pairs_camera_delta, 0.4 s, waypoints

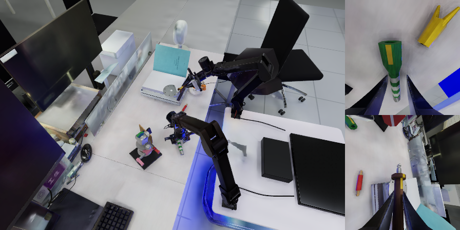R 74 -183 1232, -85 47 22, -52 -74 -43, 18. L 40 163 1153, 0 61 79, 97 -18 15, 38. Camera 1023, 0 -62 -79

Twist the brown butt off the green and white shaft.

R: position x=+0 y=+0 z=+0 rotation rx=+0.0 ry=+0.0 rz=+0.1 grip=-18 | L: position x=-3 y=-34 z=-29 rotation rx=+2.9 ry=+0.8 rz=+2.1 grip=+1
